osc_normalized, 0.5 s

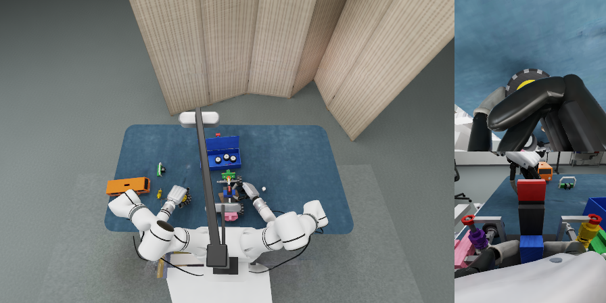R 285 -44 83, -2 93 -35, 100 2 -1, 29, tips -1 94 125, -16 120 152, -14 79 81, -30 80 71, -46 83 61. L 264 241 56, -1 -32 -95, 95 -29 9, 66, tips 3 78 137, 18 139 150, 18 80 81, 34 81 71, 54 79 71. Camera -100 -13 1288, 48 0 -88, -2 -100 -1

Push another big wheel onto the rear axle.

[0.000, 0.000, 0.000, 0.000, 0.000, 0.000, 1.00, 0.000, 0.000, 0.000, 0.000, 0.000, 0.000, 0.000, 0.000, 0.000, 0.000, 0.000, 0.000, 0.000, 0.000, 0.000, 0.232, -0.331, 0.006, -0.537, 0.129, 0.141, 0.57, 0.000, 0.000, 0.000, 0.000, 0.000, 0.000, 0.000, 0.000, 0.000, 0.000, 0.000, 0.000, 0.000, 0.000, 0.000]
